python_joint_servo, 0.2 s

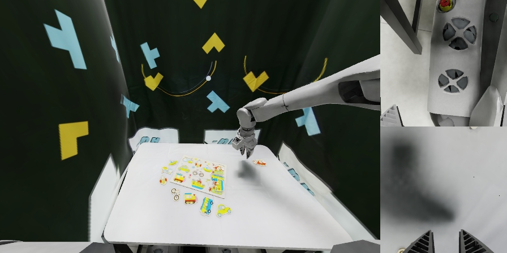R joints 43 -41 -141 -95 7 -19 58, 430 -336 68, 16 -27 -95, 86 51 0, 29. L joints 150 2 0 -146 -14 51 10, -117 216 -151, 24 -1 -97, 12 -99 4, 119. Base. Camera -118 24 598, 86 -1 -51, 0 -100 1
right.servo_j([0.750, -0.722, -2.459, -1.665, 0.124, -0.324, 1.011])
right.gripper.move(0.029)
left.servo_j([2.621, 0.029, -0.002, -2.540, -0.247, 0.883, 0.179])
left.gripper.move(0.119)
base.move(0.000, 0.000, 0.000)

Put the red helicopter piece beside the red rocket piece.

right.servo_j([0.756, -0.763, -2.474, -1.638, 0.124, -0.302, 1.012])
right.gripper.move(0.030)
